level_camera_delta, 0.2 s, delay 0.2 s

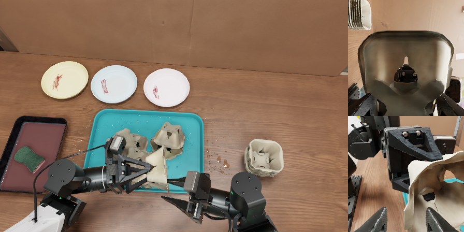R 0 603 126, -94 20 27, 28 1 96, 37. L -52 604 170, 99 -4 13, -5 -100 2, 56. Camera 847, 2 88 47, 100 -2 0

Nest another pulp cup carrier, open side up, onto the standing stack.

R500499503500503500463 L500500501500499500459
